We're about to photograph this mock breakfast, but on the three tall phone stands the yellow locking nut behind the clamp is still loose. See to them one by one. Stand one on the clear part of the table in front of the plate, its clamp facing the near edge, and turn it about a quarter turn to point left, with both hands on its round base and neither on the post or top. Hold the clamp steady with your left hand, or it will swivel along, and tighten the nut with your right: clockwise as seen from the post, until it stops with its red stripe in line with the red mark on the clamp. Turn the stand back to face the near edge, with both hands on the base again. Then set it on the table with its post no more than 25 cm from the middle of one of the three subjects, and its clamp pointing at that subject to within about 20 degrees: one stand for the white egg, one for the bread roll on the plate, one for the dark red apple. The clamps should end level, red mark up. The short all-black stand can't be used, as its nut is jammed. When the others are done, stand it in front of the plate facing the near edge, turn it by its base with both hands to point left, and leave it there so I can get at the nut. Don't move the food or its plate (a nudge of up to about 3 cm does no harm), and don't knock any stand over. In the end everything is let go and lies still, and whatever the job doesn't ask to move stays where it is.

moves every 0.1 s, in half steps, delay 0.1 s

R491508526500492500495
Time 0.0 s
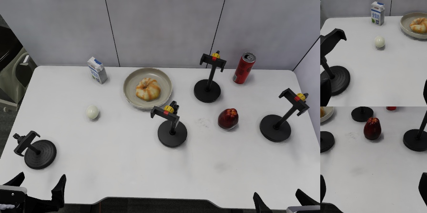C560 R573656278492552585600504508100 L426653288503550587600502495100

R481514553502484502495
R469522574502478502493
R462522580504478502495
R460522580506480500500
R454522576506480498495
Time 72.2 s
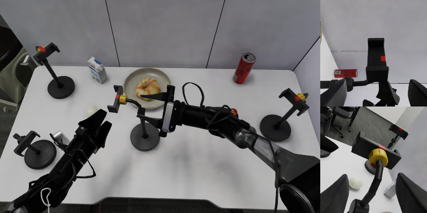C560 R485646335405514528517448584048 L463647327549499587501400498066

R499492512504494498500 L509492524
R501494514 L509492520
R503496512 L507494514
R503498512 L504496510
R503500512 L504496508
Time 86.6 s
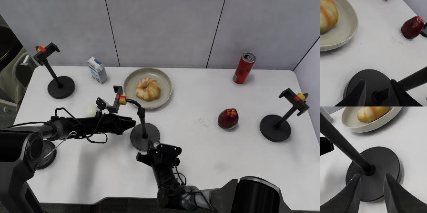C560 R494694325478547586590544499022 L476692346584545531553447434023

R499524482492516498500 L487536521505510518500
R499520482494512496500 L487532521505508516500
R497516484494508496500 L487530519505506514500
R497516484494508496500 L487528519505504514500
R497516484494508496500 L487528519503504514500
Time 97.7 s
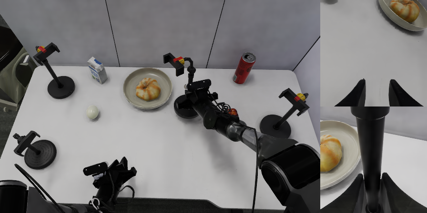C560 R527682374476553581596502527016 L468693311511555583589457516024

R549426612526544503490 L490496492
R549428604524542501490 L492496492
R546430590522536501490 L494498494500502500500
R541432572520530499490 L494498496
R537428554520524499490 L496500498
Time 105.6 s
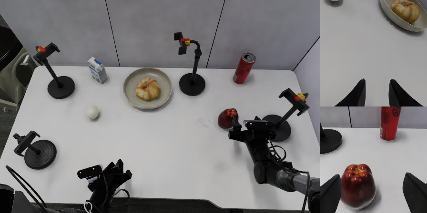C560 R574682344500538592600499500064 L465692308512555583589457515023

R570498459
R545496472
R547496478
R561496481502500500500
R577498478
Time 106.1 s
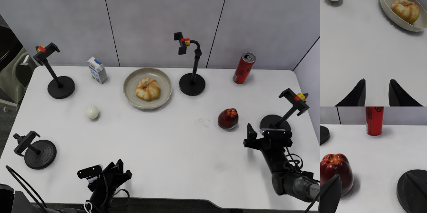C560 R587683337501538593600499499064 L465692308512555583589457515023

R549496486
R552492494502498502505
R560492501502500500505
R566492503500500500500
R556496501
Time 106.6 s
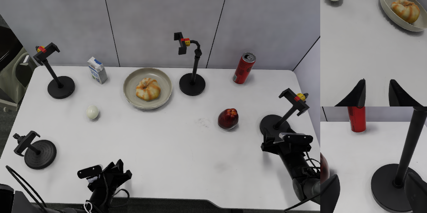C560 R600683334502539592600499498069 L465692308512555583589457515023

R534496502
R528498501
R528498501500498502500
R530496501
R526496501
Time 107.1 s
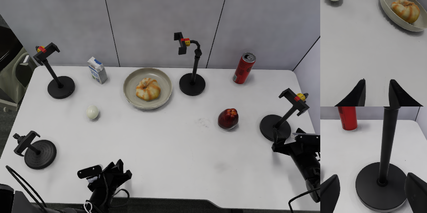C560 R607683333501541591600500499069 L465692308512555583589457515023

R522498501
R522496503
R522496503502500500500
R522496503
R516496501
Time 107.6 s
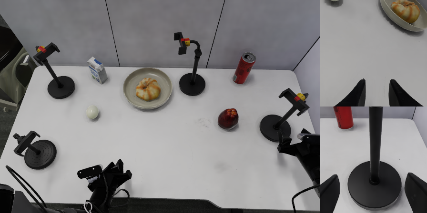C560 R611684333501541591600500499069 L465692308512555583589457515023

R510496504
R506494504
R506494504
R506494504
R506494506
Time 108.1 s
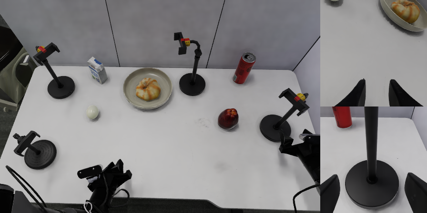C560 R612684333500542591600500500069 L465692308512555583589457515023

R504496504
hold
hold
hold
R497510528
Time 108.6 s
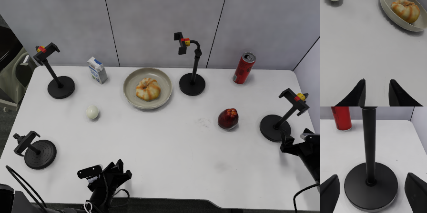C560 R613683333500540591600500500069 L465692308512555583589457515023

R495520554
R493528572
R496530576
R499528566496502498483
R501526556496502498483
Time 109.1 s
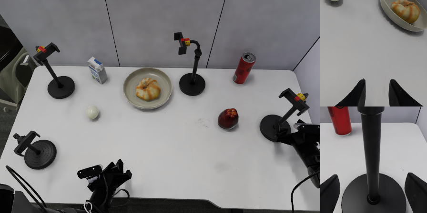C560 R612687345499539592600502500065 L465692308512555583589457515023

R502518532496502498460
R501512514496502498460
R500506502496502498461
R500506500498500498480
R500506500498500498485
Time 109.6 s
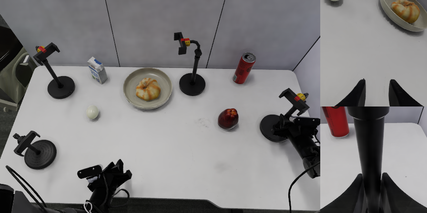C560 R612689350500540592600502500016 L465692308512555583589457515023

R500504500498502498485
R500504500498500498485
R498480496
R496456492
R477430477498496498490
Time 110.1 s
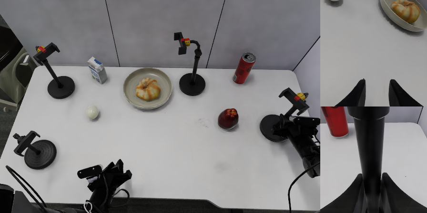C560 R612689350500542591600501499016 L465692308512555583589457515023

R454406466502490498490
R434410463510486500490
R420420466516482501490
R416432466518480503490
R441442479518484503490
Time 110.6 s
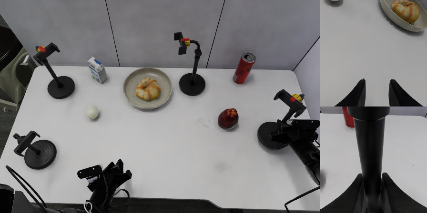C560 R603683340496549587600500504015 L465692308512555583589457515023

R439448481520484503490
R429448479520482503490
R415450472520478503490
R435450485520482503490
R433452485520480503490
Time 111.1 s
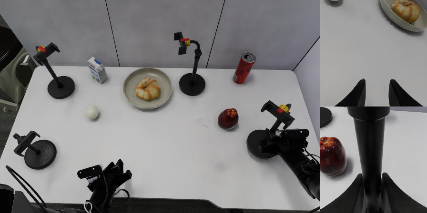C560 R591682332488550586599501513015 L465692308512555583589457515023

R425454484520478503490
R411456478520476505490
R431458487520480505490
R430458493520478505490
R422454498520476505490
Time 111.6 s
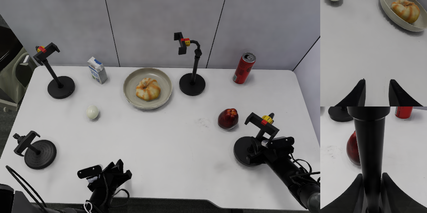C560 R579683326478550584597501525015 L465692308512555583589457515023

R406454497520474507490
R430456499518480507490
R432456505516482507490
R427454514516480505490
R409452516516474507490
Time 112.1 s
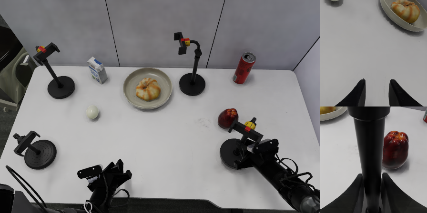C560 R564683323466549580592501539015 L465692308512555583589457515023

R433450519518480507490
R433446525518482509490
R423446530516480509490
R409444532516476509490
R431446527517484511490
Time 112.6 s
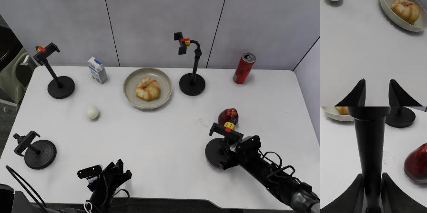C560 R550682324455549574586501552015 L465692308512555583589457515023

R429444529517484511490
R419446530517482511490
R408444534515480511490
R427442530517486513490
R427440530517486513490
